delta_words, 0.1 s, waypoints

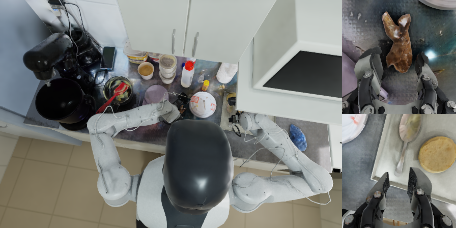R 371 1041 305, -5 94 34, 99 -1 16, 32. L 52 1105 351, 25 94 24, 71 0 -70, 53. Camera 1118, 1 95 30, 100 -1 0

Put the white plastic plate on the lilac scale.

R near 1 tipaway 0 open 1 L right 0 tipaway 0 open 3
